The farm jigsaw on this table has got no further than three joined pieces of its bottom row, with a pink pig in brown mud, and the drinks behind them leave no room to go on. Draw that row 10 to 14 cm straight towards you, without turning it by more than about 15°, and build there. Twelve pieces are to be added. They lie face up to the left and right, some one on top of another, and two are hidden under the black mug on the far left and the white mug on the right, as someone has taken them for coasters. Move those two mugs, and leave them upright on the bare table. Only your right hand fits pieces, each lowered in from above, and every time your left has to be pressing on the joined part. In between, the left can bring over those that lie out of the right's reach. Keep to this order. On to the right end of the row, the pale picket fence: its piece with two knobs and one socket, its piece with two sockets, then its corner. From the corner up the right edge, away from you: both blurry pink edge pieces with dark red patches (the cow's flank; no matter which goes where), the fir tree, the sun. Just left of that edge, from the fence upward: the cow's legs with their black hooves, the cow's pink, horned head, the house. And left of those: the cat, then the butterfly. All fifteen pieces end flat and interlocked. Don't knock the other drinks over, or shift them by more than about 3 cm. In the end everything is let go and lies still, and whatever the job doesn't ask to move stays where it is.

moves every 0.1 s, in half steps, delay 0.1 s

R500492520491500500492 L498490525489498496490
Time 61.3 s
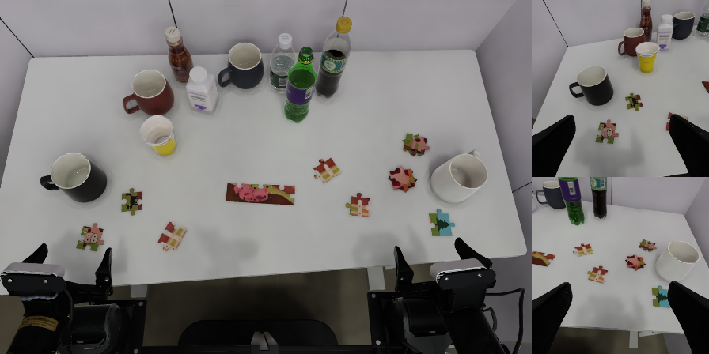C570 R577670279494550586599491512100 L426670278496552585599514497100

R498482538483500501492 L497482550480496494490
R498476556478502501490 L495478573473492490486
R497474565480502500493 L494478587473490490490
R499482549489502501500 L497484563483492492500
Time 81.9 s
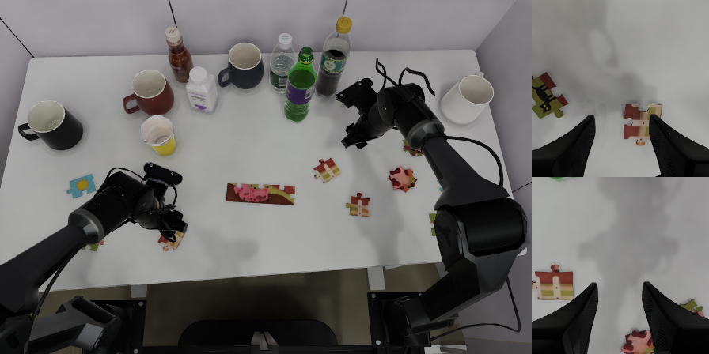C570 R559701347495598520580491560045 L453710296499600502592502460056

R448502460492476497500 L522516472495504503500
R449502458492476497506 L511508486
R444504456491472495506 L506500495
R453504460492478497500 L504496498
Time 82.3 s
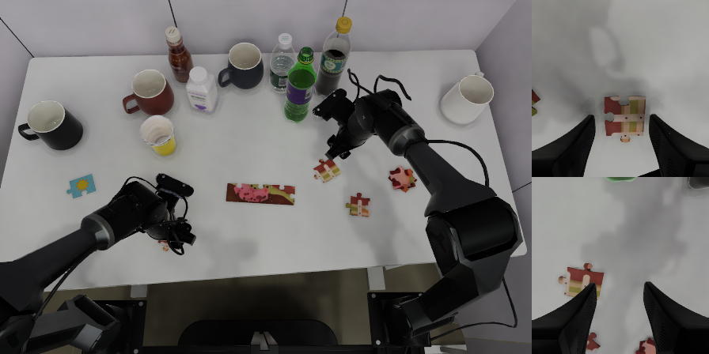C570 R550702342494598517570492571049 L455713292497600500590502457056

R448506460491476495500 L504496498
R444510456489472494500 L504496498
R453510460490476493500 L504496498
R449508462491476495500 L502496499
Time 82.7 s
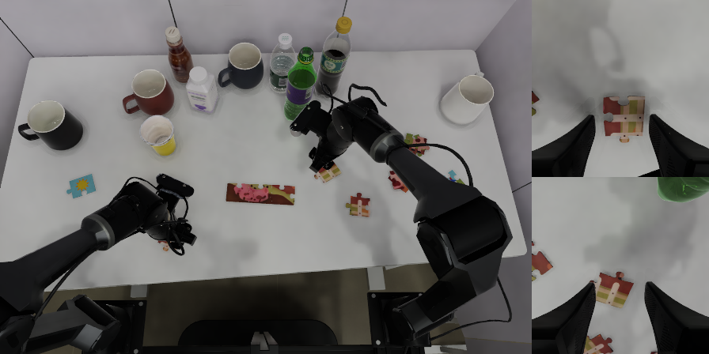C570 R538704335494599512555494583050 L456713292497600500591502458056

R443506463491474495500
R452502469493478494500
R449504467493476494505
R443506463493474494505
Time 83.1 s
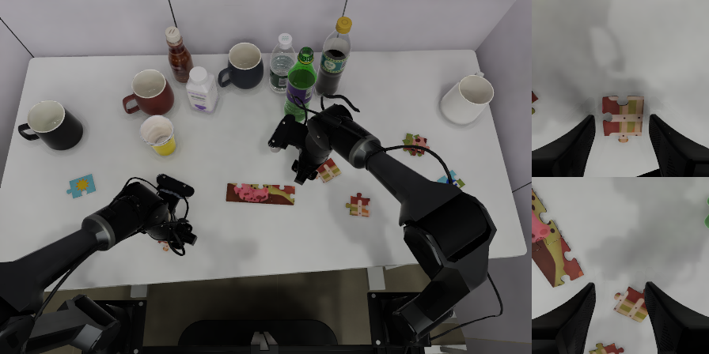C570 R530705331495600508544495590051 L456713292497600500591502458056

R454504468493478494500
R451504466493476494500
R445504464492472493500
R452502469493476494500
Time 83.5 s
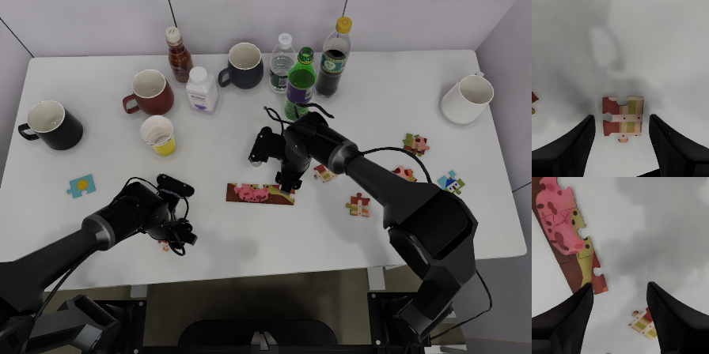C570 R520707326496600505530497595054 L456712292497600500591502458056

R457504469493478494500
R463502473493482494500
R466502474495484494500
R472500478496486495500
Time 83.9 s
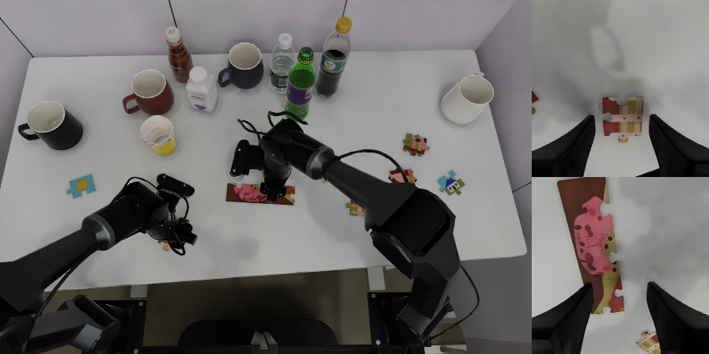C570 R510709321498600502514499599054 L456712292497600500591502458056

R481498483496490495500
R488500488496492497500
R493502490496496497500
R496504491496496497500
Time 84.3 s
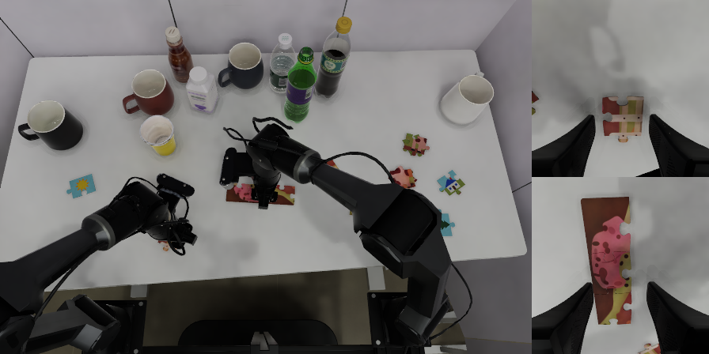C570 R507711319499600500508500600054 L456712292497600500591502458056

R493504490496496497500
R491504491
R492502493497496499500
R497500495
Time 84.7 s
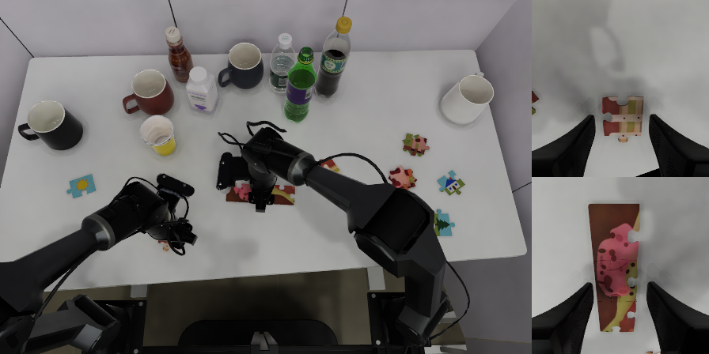C570 R505713318500600499505501600054 L456712292497600500591502458056

R501496497
R501492497
R501492497
R501492497
R502494499
R502494499
R504494498
R504496498
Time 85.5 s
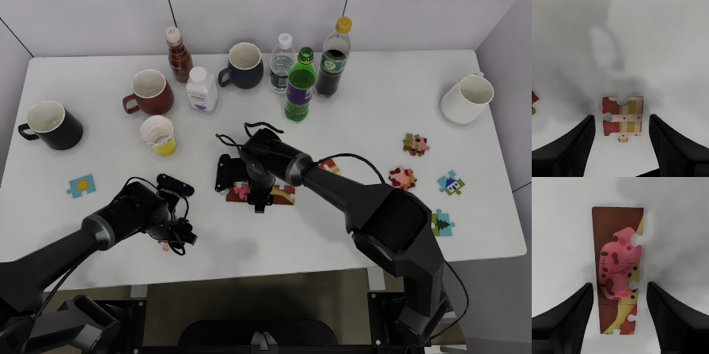C570 R505713318501600499504501600054 L456712292497600500591502458056

R502496499
hold
hold
hold
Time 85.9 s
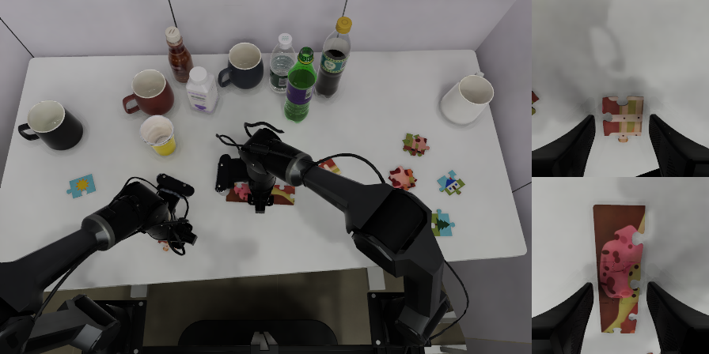C570 R505713317501600499504501600054 L456712292497600500591502458056

R500504500
R497510499500504500500
R497514499
R497520499500506500500
R498524496
R498522496
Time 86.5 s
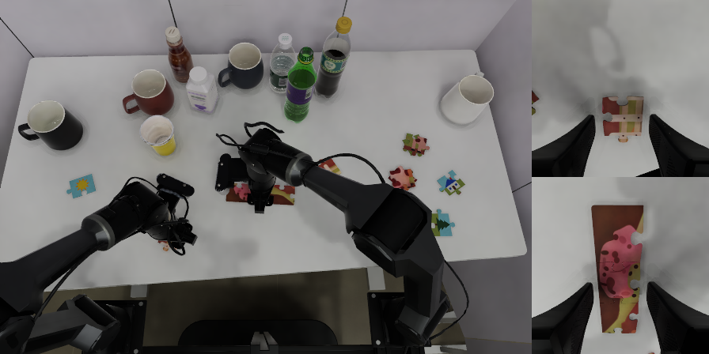C570 R505713317501600499506501600054 L456712292497600500591502458056

R498520496
R498516496
R498516496
R498516496
R498516496
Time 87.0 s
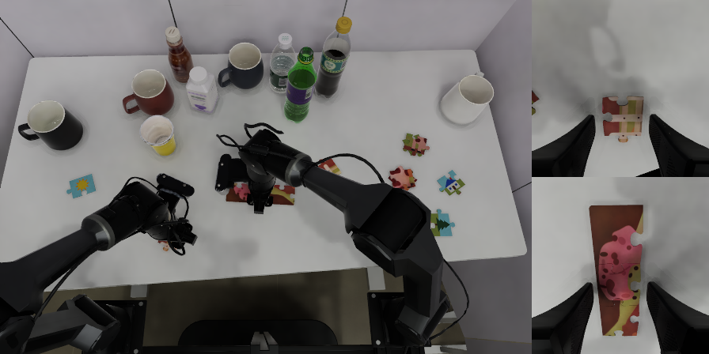C570 R505714317501600499507501600054 L456712292497600500591502458056

R499512498
R499506498
hold
hold
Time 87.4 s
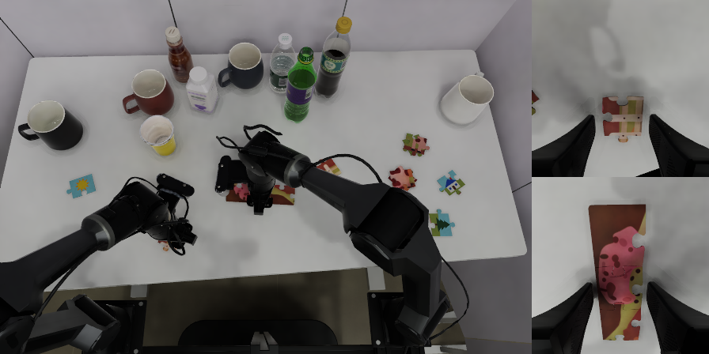C570 R505715317501600499507501600054 L456712292497600500591502458056

R500502500500500500483
R500502500500500500483
R500502500500500500492
R502502499500500500494
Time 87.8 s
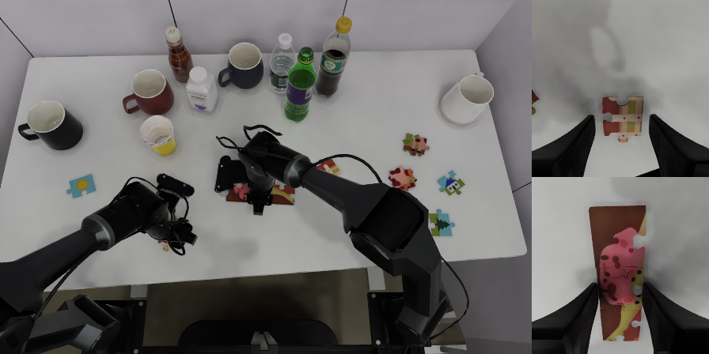C570 R505715317501600499507501600044 L456712292497600500591502458056

R502502499500500500494
R502502499500500500494
R500504482500498500504
R501504464
R501504451
R501504442496498497500
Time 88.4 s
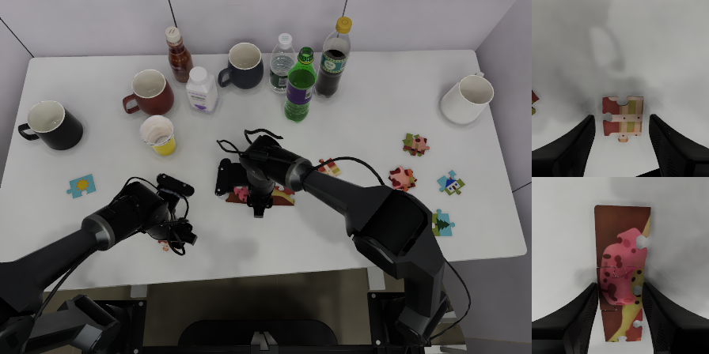C570 R504715314500600500506500600044 L456712292497600500591502458056

R502502439496496497500
R505504440
R505500440
R505502440499498498500
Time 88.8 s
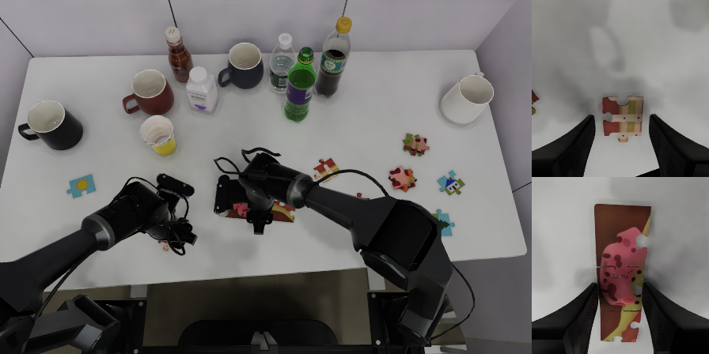C570 R504715306500600500504500600044 L456712292497600500591502458056

R503506441499496498500
R504508443
R504512443496496497500
R506514442
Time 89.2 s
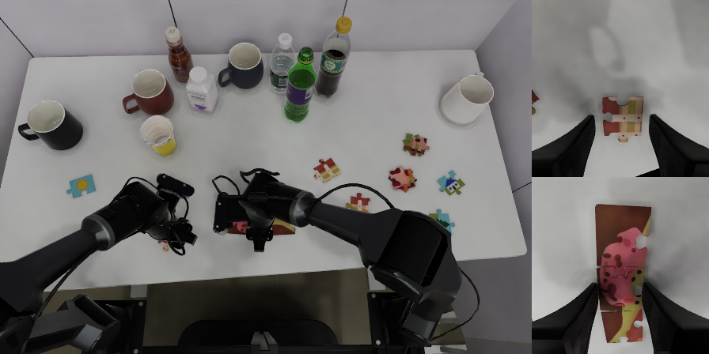C570 R504715296499600501502500600044 L456712292497600500591502458056

R506512457
R509514458
R510516460497498495500
R511518457497498495500
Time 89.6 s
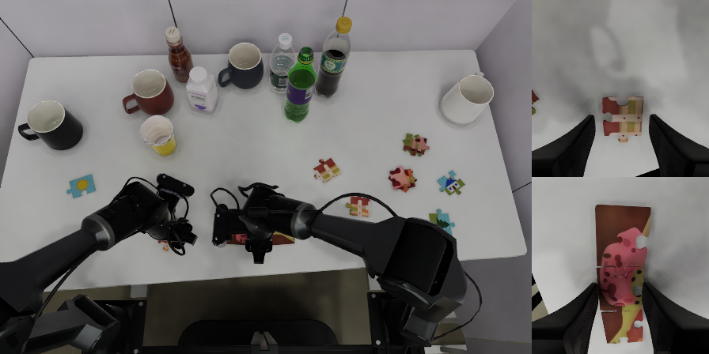C570 R503715291498600501501499600044 L456712292497600500591502458056

R512516464495498494500
R512516474495498494500
R513512481497500493500
R514510487497500493500
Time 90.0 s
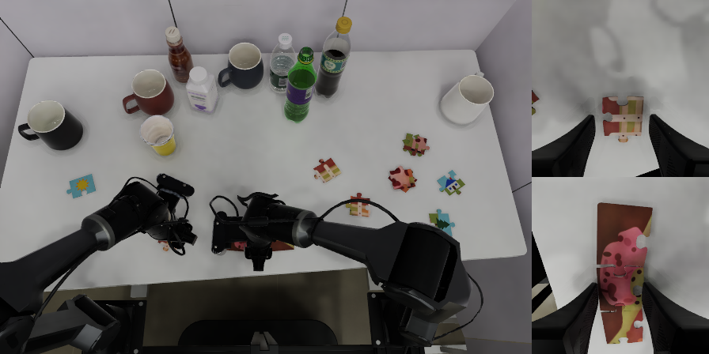C570 R503715289497600501500499600044 L456712292497600500591502458056

R514508496495500494500
R514508498495500494500
R513506505497500493500
R512506507497500493500
R511506510495500494500
